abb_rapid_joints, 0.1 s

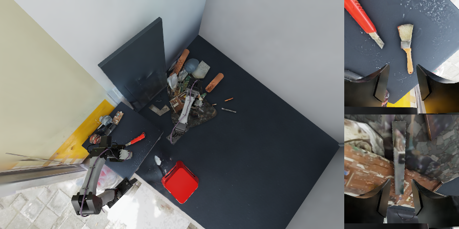R joints -64 152 72 -12 14 100, 148 -628 123, -24 -7 -97, -29 96 0, 45. L joints -42 91 65 -65 19 94, 185 111 444, -23 -24 -94, -69 72 -1, 57. Camera -83 -146 1524, 19 -19 -96, -70 -71 0
T_ROB_R: MoveAbsJ [-63.7,152.5,72.2,-12.3,14.2,99.9], vmax, fine, tool0;
T_ROB_R: g_MoveTo 44.5;
T_ROB_L: MoveAbsJ [-42.4,91.1,65.0,-64.5,19.3,93.8], vmax, fine, tool0;
T_ROB_L: g_MoveTo 57.3;

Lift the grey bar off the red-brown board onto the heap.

T_ROB_R: MoveAbsJ [-63.7,152.7,72.9,-13.8,14.5,100.2], vmax, fine, tool0;
T_ROB_R: g_MoveTo 43.8;
T_ROB_L: MoveAbsJ [-42.2,90.9,64.7,-65.8,19.8,94.1], vmax, fine, tool0;
T_ROB_L: g_MoveTo 56.8;
